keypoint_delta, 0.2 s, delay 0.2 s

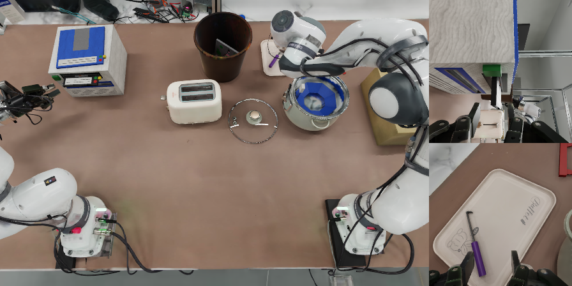R 321 917 769, 31 87 38, 61 12 -78, 50. L -662 896 570, 84 5 55, 3 -100 3, 35. Camera 1061, -1 94 35, 100 1 0

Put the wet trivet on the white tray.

R536407405488530448429525430 L496502506502502496503493498
